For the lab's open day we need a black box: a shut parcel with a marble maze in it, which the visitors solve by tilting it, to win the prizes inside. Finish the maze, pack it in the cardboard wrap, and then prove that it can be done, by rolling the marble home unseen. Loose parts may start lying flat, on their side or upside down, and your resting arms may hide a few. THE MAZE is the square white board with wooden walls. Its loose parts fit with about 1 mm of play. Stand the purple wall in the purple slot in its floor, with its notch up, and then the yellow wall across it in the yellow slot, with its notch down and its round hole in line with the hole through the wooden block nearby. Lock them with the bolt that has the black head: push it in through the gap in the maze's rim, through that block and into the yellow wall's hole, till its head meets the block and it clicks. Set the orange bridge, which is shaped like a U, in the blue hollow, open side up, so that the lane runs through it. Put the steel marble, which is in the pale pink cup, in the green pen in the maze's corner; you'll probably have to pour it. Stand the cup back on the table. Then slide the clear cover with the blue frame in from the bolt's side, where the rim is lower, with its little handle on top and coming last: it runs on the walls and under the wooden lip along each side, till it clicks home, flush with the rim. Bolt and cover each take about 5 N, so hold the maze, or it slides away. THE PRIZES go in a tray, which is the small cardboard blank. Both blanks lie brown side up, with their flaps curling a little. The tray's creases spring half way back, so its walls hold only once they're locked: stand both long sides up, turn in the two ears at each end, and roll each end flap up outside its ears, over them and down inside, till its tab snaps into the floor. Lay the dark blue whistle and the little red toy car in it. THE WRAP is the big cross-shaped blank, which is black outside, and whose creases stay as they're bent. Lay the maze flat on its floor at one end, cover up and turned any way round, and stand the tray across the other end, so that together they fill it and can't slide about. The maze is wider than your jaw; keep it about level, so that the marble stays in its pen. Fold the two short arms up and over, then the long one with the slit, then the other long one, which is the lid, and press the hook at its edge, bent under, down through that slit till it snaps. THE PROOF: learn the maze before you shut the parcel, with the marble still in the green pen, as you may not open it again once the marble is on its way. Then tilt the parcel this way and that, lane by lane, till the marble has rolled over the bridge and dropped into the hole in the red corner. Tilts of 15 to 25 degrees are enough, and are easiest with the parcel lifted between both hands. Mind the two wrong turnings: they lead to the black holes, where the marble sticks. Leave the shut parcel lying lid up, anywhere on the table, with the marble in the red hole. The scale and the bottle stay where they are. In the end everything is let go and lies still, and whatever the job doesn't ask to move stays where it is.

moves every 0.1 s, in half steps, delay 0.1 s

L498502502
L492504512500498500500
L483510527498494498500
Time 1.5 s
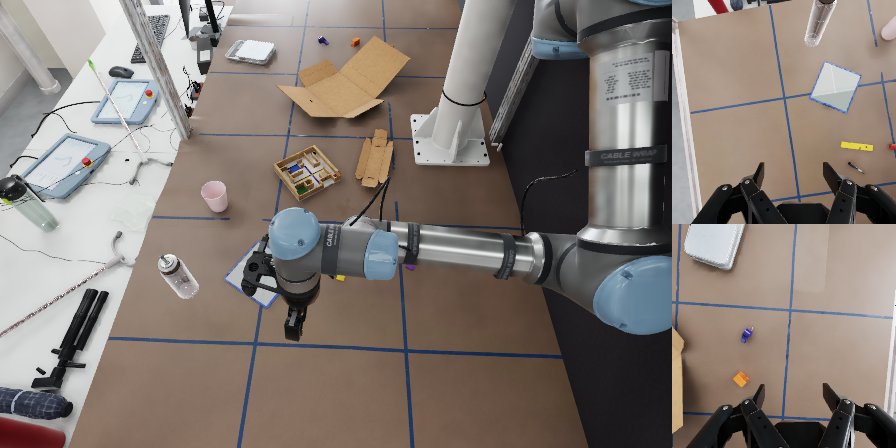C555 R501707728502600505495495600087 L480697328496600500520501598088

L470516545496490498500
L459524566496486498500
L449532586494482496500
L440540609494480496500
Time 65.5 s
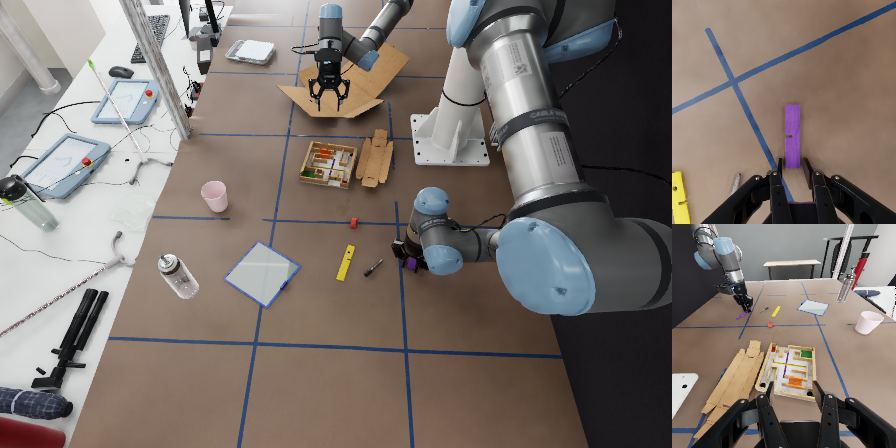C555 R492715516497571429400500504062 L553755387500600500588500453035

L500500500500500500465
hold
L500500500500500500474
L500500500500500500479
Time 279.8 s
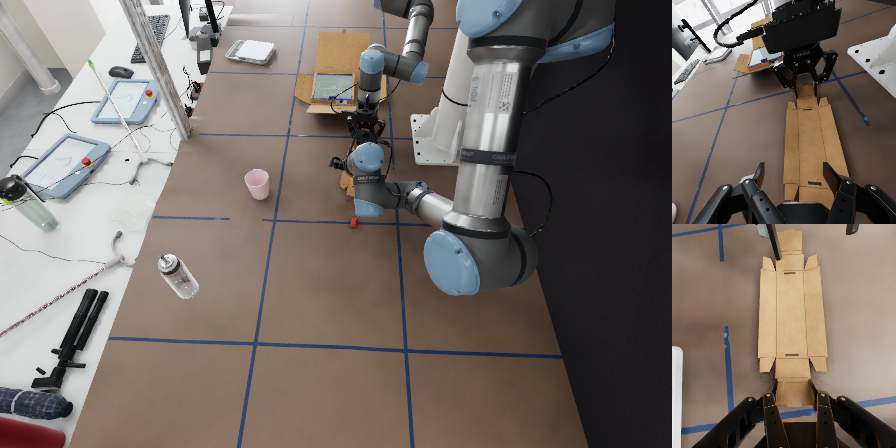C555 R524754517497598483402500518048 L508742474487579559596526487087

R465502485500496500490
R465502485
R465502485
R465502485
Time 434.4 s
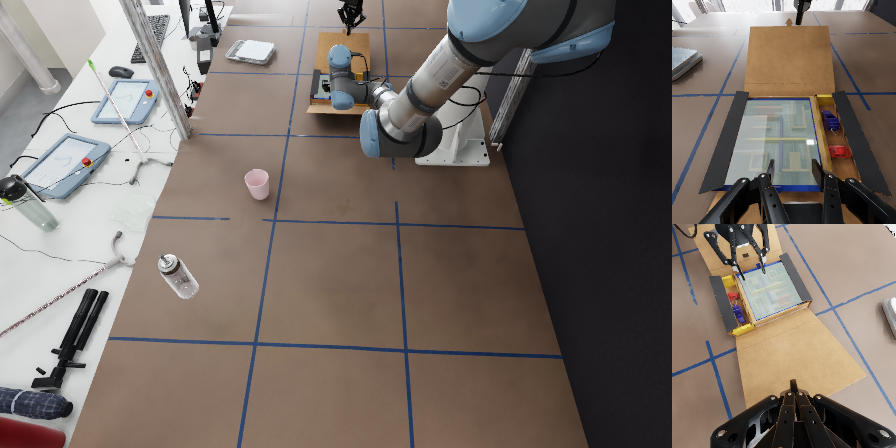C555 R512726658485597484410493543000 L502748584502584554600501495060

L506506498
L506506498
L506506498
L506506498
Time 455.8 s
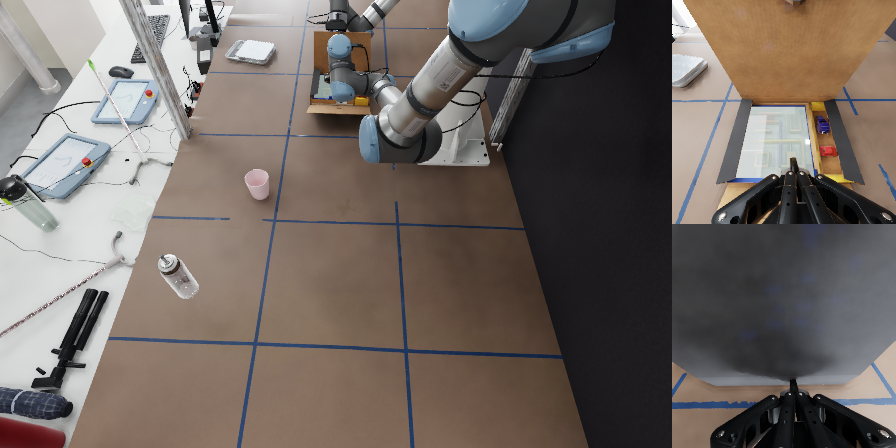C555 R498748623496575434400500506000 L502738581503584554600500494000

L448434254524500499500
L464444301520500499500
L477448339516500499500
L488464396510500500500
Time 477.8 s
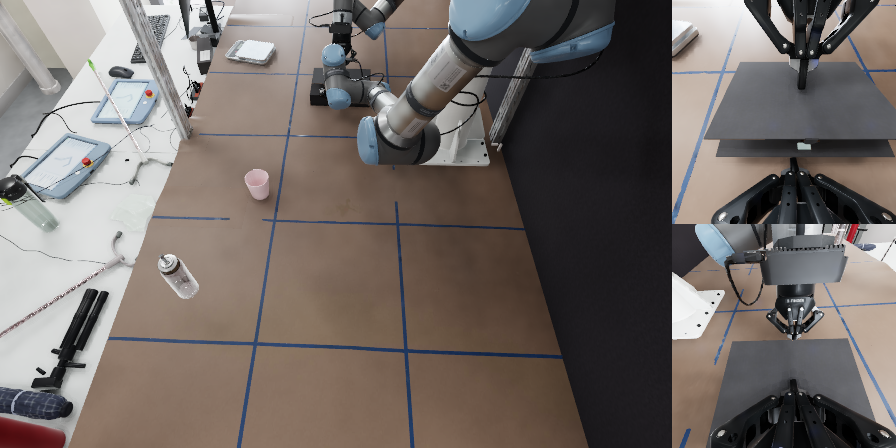C555 R502736598496582443400500506000 L498750573503591542600500494000

R504506490
R504506490
R504506492
R504506492
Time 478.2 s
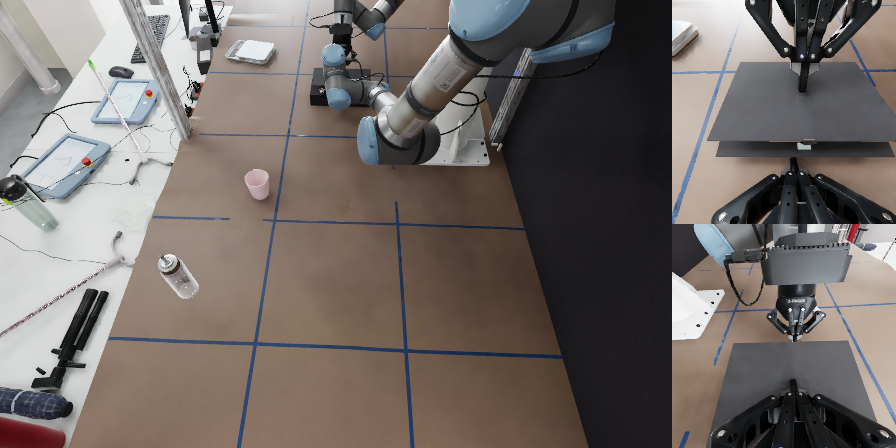C555 R503736597496582443400500506000 L498750573503591542600500494000

R504506492502500500500
R504506492
R504506494
R502504494
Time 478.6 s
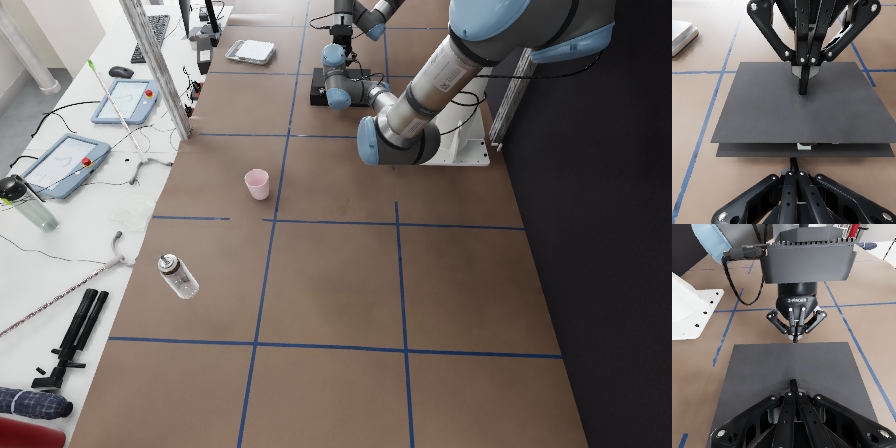C555 R503737597496583444400500506000 L498750573503591542600500494000

R502502494
R502500496
R502500496
hold
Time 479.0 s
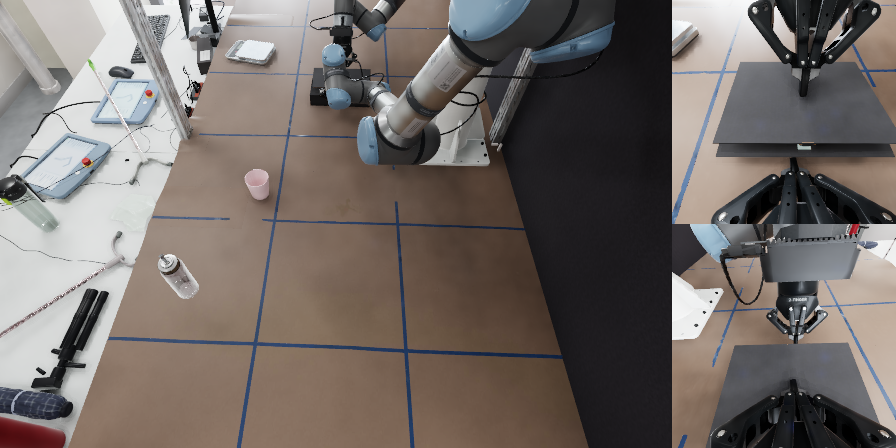C555 R503738596496583444400500506000 L498750573503591542600500494000

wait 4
R500502498
R500504494
R500506492502500500500
R500508490
R498510490
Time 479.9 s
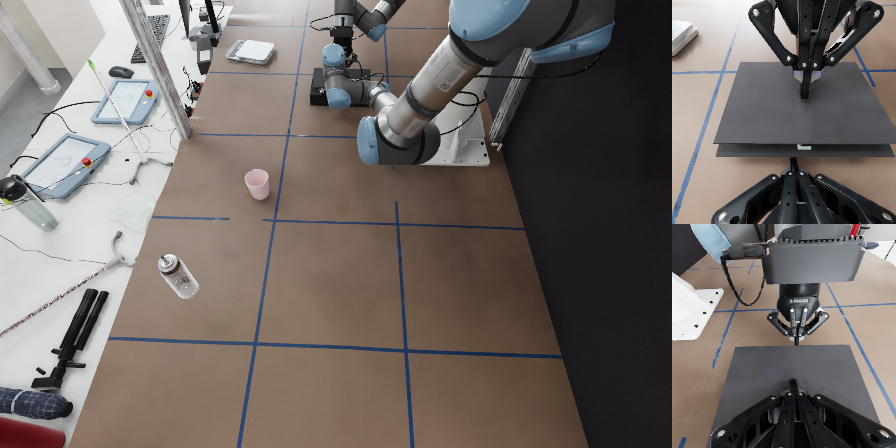C555 R503738595496583444400500506000 L498750573503591542600500494000

R500510490
R500508492
R500508494
R500508494502500498500
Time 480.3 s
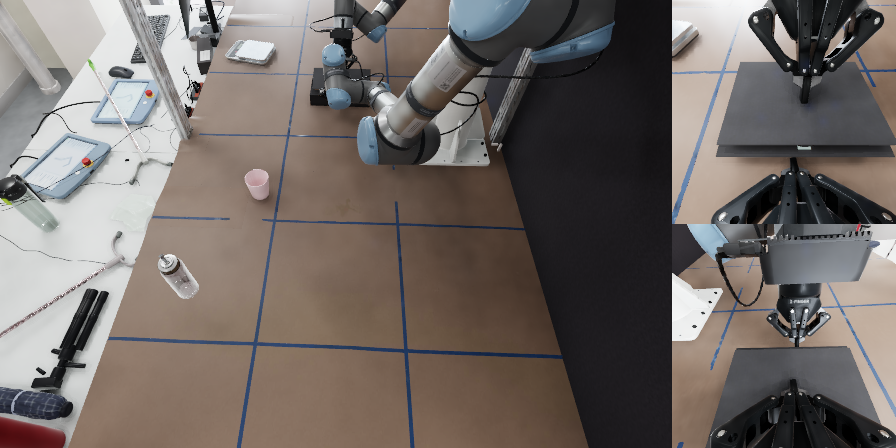C555 R503738594496583445400500506000 L498750573503591542600500494000

R500508496
R498508496
R500510498
R500510500
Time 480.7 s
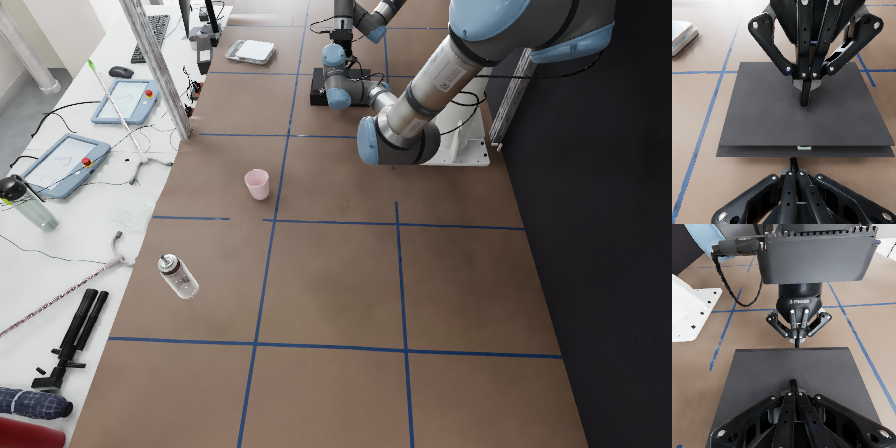C555 R503739593497583445400500506000 L498750573503591542600500494000

R500510500
R500510502
R500510502
R500508502
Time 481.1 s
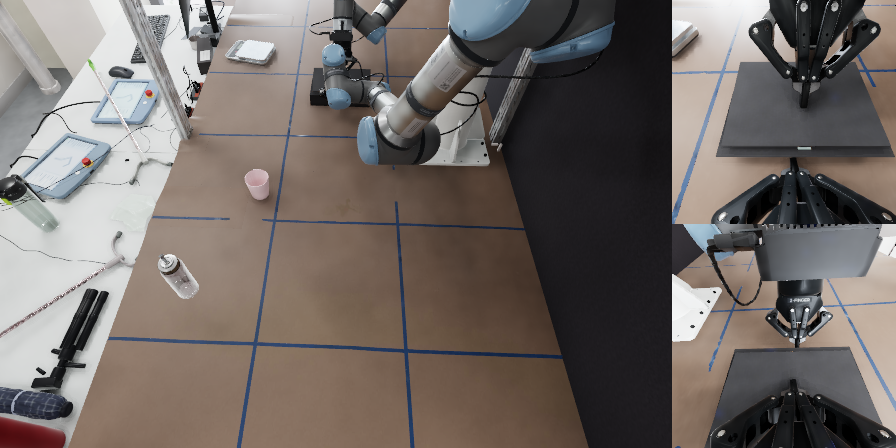C555 R503740593497584445400500506000 L498750573503591542600500494000

R500510502
R500510502
R500510502
R500510502
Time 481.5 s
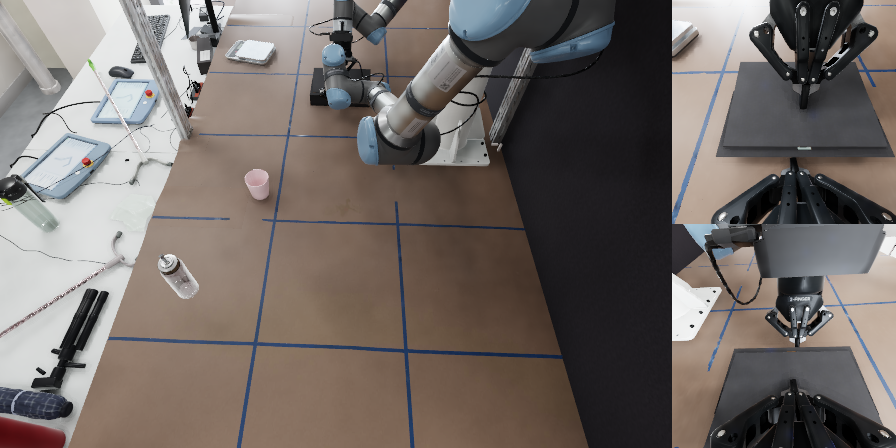C555 R503740593497584445400500506000 L498750573503591542600500494000

R500510502
R500508502
R500508502
R500508504
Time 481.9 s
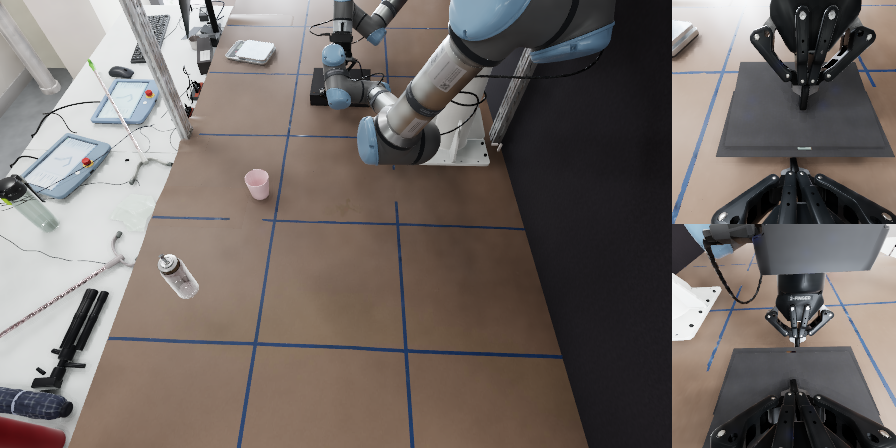C555 R503741593497583445400500506000 L498750573503591542600500494000

R500508504
R500508504
R500508504
R500508504
R500508504
R500508504
R500508504
R500508504
R500508504
R500508504
R500508504
R501502516504500500500
R499498526
R500492538508500500500
R498488548508502500500
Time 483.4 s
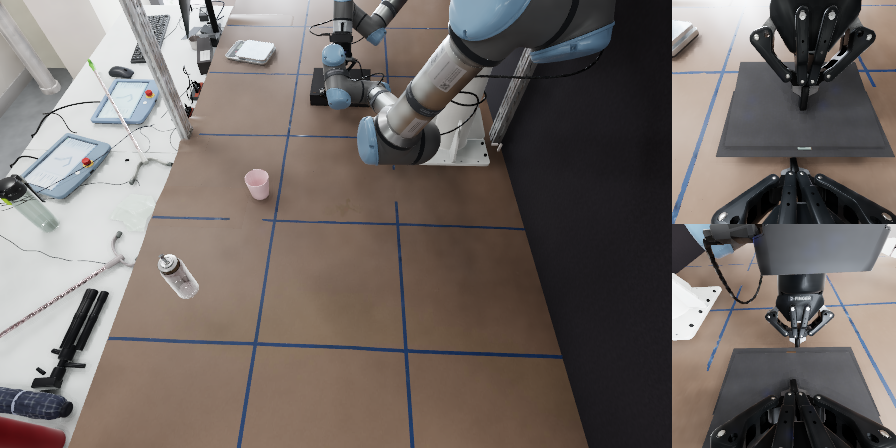C555 R503741593497583445400500505000 L498750573503591542600500494000

R498484552508502500500
R496478548506500500500
R498482538
R498488538
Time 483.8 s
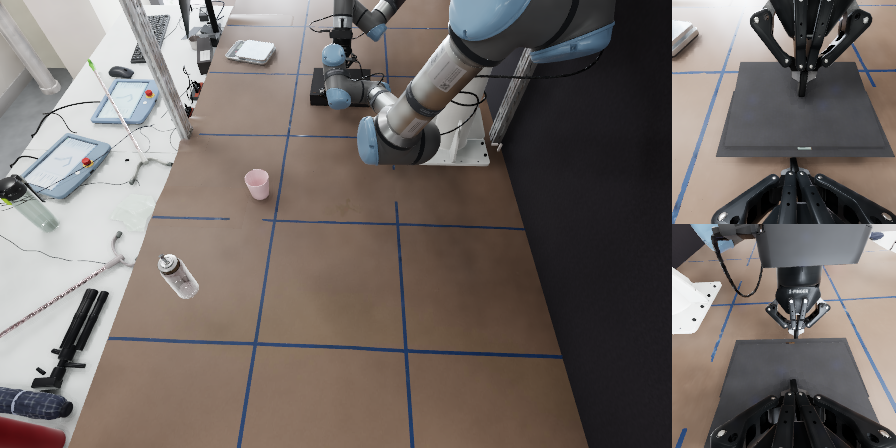C555 R503739599497585448400500506000 L498750573503591542600500494000

R498494540504500500500
R496498546506500500500
R496500550506502500500
R496502552506502500500
